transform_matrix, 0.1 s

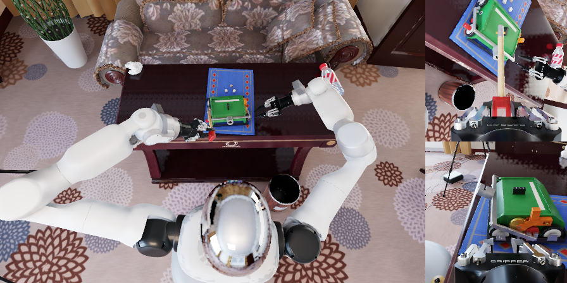R 591 -135 61, -11 81 -57, 99 14 0, 31. L 383 74 226, 36 -63 -69, 38 -57 73, 30. Camera -84 43 1054, 46 2 -89, 6 -100 1
right matrix: -0.083 0.990 -0.113 0.591 0.568 0.140 0.811 -0.135 0.819 0.003 -0.574 0.061; gripper: 0.031
left matrix: 0.854 0.378 0.357 0.383 0.519 -0.573 -0.634 0.074 -0.035 0.727 -0.686 0.226; gripper: 0.030

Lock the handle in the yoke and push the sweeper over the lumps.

right matrix: -0.082 0.990 -0.112 0.590 0.569 0.139 0.810 -0.135 0.818 0.003 -0.575 0.061; gripper: 0.030
left matrix: 0.888 0.354 0.293 0.375 0.459 -0.700 -0.547 0.055 0.012 0.620 -0.784 0.221; gripper: 0.000
